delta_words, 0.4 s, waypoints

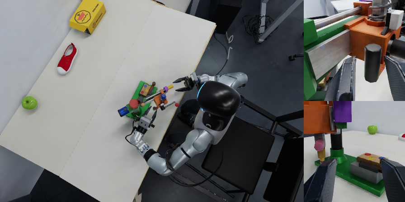R 132 1052 341, -94 -21 -28, -29 2 96, 40. L 7 1011 203, 48 5 87, 87 3 -48, 27. Camera 1159, 0 97 24, 100 0 0

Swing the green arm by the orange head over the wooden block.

R right 0 tipaway 0 open 1 L right 3 down 1 away 2 tipaway 0
